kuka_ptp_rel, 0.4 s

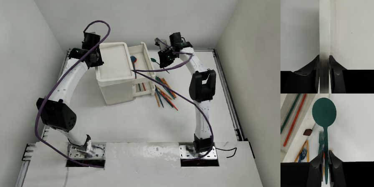R joints 14 132 122 -50 -24 -23, 513 -125 124, 34 50 -80, 71 -70 -13, 6. L joints -14 94 96 -50 -20 -20, 415 254 262, 69 18 -70, 25 -97 0, 15. Camera -175 12 950, 50 0 -87, 1 -100 0

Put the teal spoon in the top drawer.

R: PTP_REL {A1 0.88, A2 -2.67, A3 5.57, A4 -2.59, A5 0.62, A6 18.28}
R: GRIP(0.0)
L: GRIP(0.0)
